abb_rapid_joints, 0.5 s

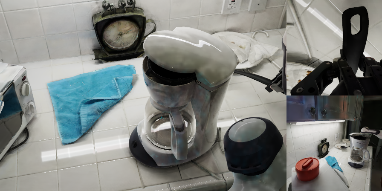R joints 98 -72 -116 -48 -32 101 -88, 525 -590 63, 36 29 -89, -70 71 -5, 24. Camera -215 14 920, 67 -17 -72, -25 -97 0
MoveAbsJ [97.6,-72.2,-116.1,-48.1,-32.4,101.3,-88.1], vmax, fine, tool0;
g_MoveTo 24.0;

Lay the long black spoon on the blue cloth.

MoveAbsJ [95.0,-70.5,-114.9,-52.3,-32.2,101.0,-87.2], vmax, fine, tool0;
g_MoveTo 0.4;
